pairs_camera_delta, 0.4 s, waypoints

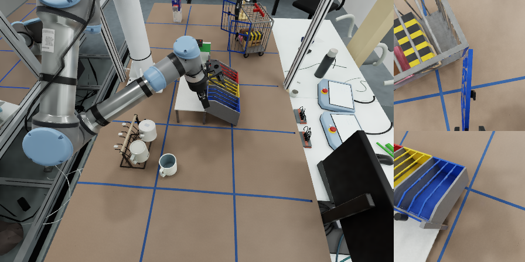R 27 -140 896, 19 38 91, 32 85 -42, 88. L 274 -782 1384, 0 57 82, -26 79 -55, 26. Camera 1007, 0 -57 -82

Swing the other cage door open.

R: position x=-33 y=-131 z=+120 rotation rx=+7.3 ry=-4.4 rz=-31.2 | L: position x=+7 y=+70 z=-50 rotation rx=-0.2 ry=-15.8 rz=-22.7 grip=+1
